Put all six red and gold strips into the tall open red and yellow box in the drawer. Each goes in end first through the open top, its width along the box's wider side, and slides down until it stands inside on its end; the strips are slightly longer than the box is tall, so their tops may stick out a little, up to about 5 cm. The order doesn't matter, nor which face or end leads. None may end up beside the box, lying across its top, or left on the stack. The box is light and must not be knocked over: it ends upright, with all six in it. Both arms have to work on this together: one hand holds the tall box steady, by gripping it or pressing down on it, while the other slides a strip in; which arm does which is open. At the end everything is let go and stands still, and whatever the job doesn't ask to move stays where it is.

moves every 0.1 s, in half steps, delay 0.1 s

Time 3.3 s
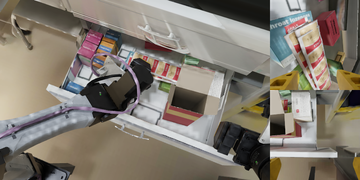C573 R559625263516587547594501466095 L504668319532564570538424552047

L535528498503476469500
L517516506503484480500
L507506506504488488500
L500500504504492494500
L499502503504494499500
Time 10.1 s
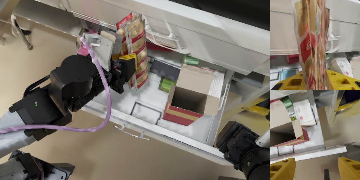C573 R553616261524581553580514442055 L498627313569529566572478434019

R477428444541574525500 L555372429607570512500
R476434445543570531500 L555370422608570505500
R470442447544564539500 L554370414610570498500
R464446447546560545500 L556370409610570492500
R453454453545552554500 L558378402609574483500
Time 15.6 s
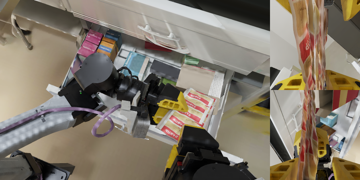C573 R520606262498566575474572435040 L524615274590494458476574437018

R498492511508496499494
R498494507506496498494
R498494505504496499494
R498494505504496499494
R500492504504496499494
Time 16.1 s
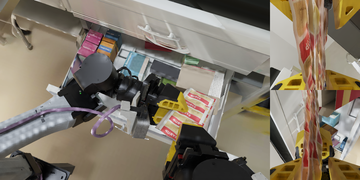C573 R519606263497565576475573436029 L524615274590494458476574438018

R499492503504496499494
R499494503504496499494
R498494501504498499494
R497496499502496499494
R497498499499498498494
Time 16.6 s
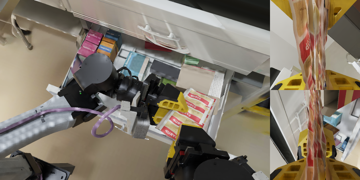C573 R519605264497564577475574438019 L524615274590494457476574438018

R500498500499498498495
R499498498501498497495
R501498497502498499507
hold
hold
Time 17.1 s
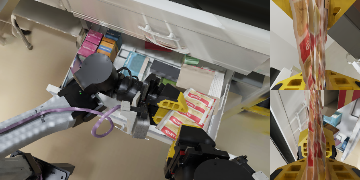C573 R519605264497564577475574438018 L524615274590494458476574438018

hold
R498498501499496498504 L501502502502500499540
R498496501 L501506502502500499540
R498490501 L484508508500500500540
R500480500 L469512514501502502533
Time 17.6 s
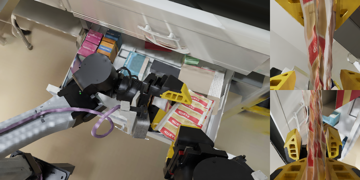C573 R519606264496565575476573436018 L524614274591493458478575438061

R501474502 L442522523500502504525
R499470503504500499500 L424538532496504508509
R500470504502498499500 L440568539484504514500
R500468504500498500500 L465588538473504519500
R498472505496498500500 L491608546454502525500
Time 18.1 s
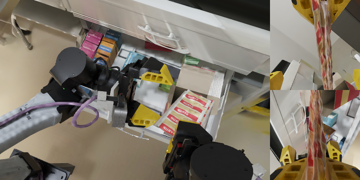C573 R519606266496569573476570433018 L514615281592491462482576437089

R498476505494498500500 L507622559441498532500
R497480503493498498500 L513632565430494536500
R496484501493498498500 L514630561426494536500
R498484501491498499500 L515632552421494535500
R498484501492498501500 L513634546419494536500
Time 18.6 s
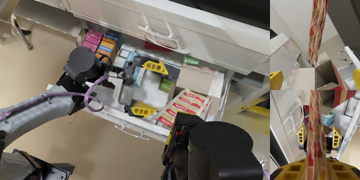C573 R518604268495574567476565428018 L515633292595495469475547416089

R498486501494498500500 L511626530427496533500
R497490497494498500500 L511614517434498530500
R499488496 L510594505451500522500
R499488496497498499500 L512580498462502518500
R500496496 L506562493473504514500
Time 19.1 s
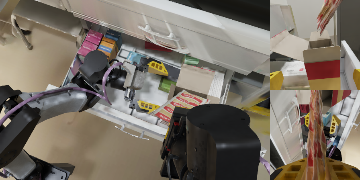C573 R517603269494578562477560423018 L518650298596498474474509404089

R500506496 L503548490483504511500
R500504496 L498540490488504509500
R501496497506498500500 L498540490490504508500
R501482502511498500500 L498540490490504508500
R501482502511500500500 L498542490490506508500
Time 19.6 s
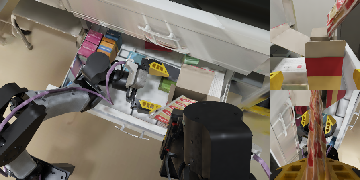C573 R517606269494580559477557421018 L519652298597498474474504403089

R503482501510500498500 L497542491491506510500
R503484501510500498500 L497544491491506510500
R503484501510500498500 L497544491491506510500
R503482501510500498500 L497544491491506510500
R503482501510500498500 L497544491491506510500
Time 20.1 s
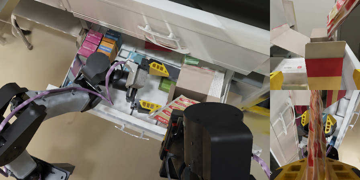C573 R517606268494580559477557421018 L519651298597498474474504403089

R503482501510500498500 L497544491491506510500
R503482501510500498500 L497544491491506510500
R503482501510500498500 L497540491491504510500
R503482501510500498500 L497528491492504507500
R503484501508500499500 L497514492
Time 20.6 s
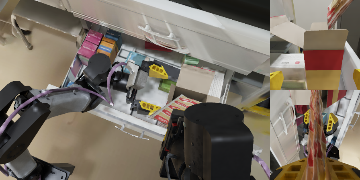C573 R517606269494580560477557421018 L519655298596500474474500404089

R503488501506500500500 L499508496
R503492503 L499508496
R503494503 L499508496
R503494503 L499508496
R501494502 L499508496
R501494502 L499506496
R501494502 L499506496
R501494502 L499504498
R501494502 L499504498
R501494502 L499504498
R501494502 L499506498
R501494502 L499504498
R501496502 L499504498
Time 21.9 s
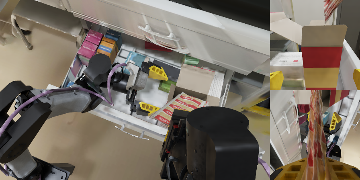C573 R517605268494578562478560423018 L519656297596500473473499404089

L499504498
L499504498
L499504498
R504504500498498501507 L513500489500500500495
R509508501497496503500 L527496481500502500495
R515514499495490508500 L540496477500502500494
R514520497493486511500 L547496483500500500494
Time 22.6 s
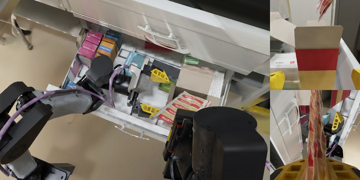C573 R519604269494578563477560423018 L520657294595501470470499405085

R511524496493480515500 L545492496500496500494
R506524493494476517500 L540490504502494499494
R504516492499476520500 L531490508502494499494
R499514492501474521500 L522492509502494499494
R497512491504474522500 L516492509502496499494
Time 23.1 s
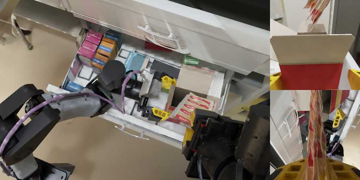C573 R526607269484577561475557422018 L527657291595502469469497405074

R496506489506474523500 L512492509503496497494
R496502489510476522500 L509490507503496497494
R494498489513478523500 L509490507503496497494
R489508493505480519500 L507488506503498497494
R482514498500482517500 L507488506503498497494
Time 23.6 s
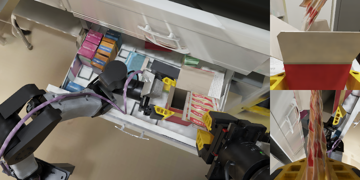C573 R531607269474572564475559423018 L528657291595502470470496405064

R481520501495486515500 L507488506503498497494
R484526502488490515500 L507488506503498497494
R489524504488492515500 L507488506503498497495
R491522503488494513500 L507488506503498497507
R487518500491494512500 L507488506
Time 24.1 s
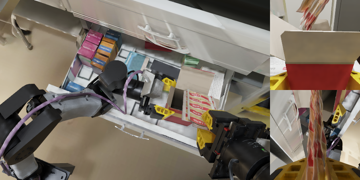C573 R531609270470572563477558422018 L528657291595502470470496405062

R486514497493496511500 L507488506
R485512495493496511500 L507488506
R485512495493496511500 L506488504
R485512495493496511500 L505488502
R485512493491496512500 L503490503
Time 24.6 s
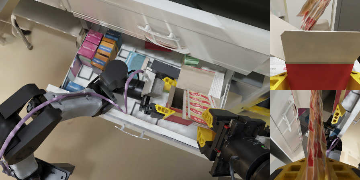C573 R531609270469572562477558422018 L528657292596502471471496404062

R485512493491496512500 L503490501
R485512493491496512500 L503490501
R485512493491496512500 L503490501
R485512493491496512500 L503490501505500496500
R485512495493496511500 L503490501
R487512494493496511500 L503488501505500496500
R490510495493498511500 L503488501505500496500
R490510495493498511500 L503488501505500496500
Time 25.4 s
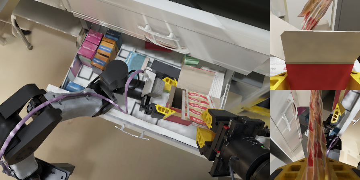C573 R531609270468572562478558422019 L528657292596502471471496404062

R492510495493498509500 L503488501505500496500
R492510496493500509500 L503490501505500496500
R497506499 L500492500
L498496501
L498496501
